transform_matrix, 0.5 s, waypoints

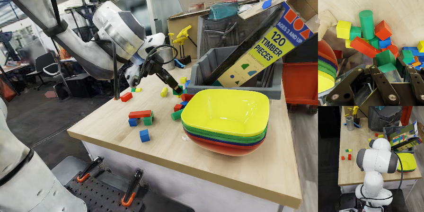R 485 -160 109, 38 -36 -85, 69 72 1, 40. Camera -24 -416 356, 72 50 -48, 47 -86 -19
matrix: -0.612 0.692 0.382 0.485 0.593 0.721 -0.358 -0.160 -0.524 0.007 -0.852 0.109; gripper: 0.040

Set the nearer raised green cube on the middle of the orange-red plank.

matrix: -0.205 0.970 0.128 0.431 0.823 0.242 -0.514 -0.087 -0.530 0.000 -0.848 0.113; gripper: 0.000
